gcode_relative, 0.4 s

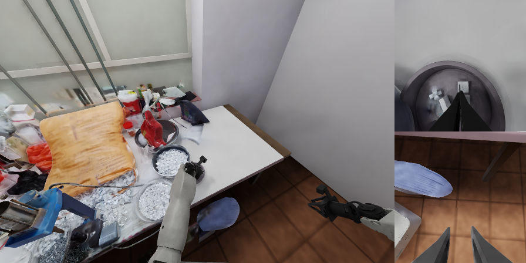R 400 -533 110, 47 27 -84, 50 -86 1, 30. L 613 67 48, 46 -27 -85, -66 -74 -13, 1. Base. Camera 159 58 833, 74 2 -67, 2 -100 -1

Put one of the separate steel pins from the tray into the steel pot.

T1 G91 G1 X0.0 Y0.0 Z0.0 A0.0 B0.0 C0.0 S30.1
T2 G91 G1 X1.6 Y-9.0 Z-7.4 A-1.5 B-0.9 C-0.1 S0.0
